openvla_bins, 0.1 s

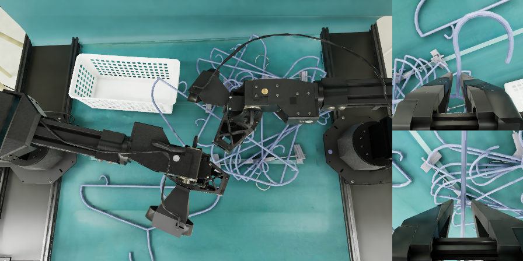R 98 -1 633, 2 26 96, 58 -79 20, 16. L -10 102 606, 0 24 97, -93 -37 9, 4. Camera 799, -1 -26 -97

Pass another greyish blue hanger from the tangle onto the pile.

128 127 121 128 128 128 78 128 128 128 128 128 128 0
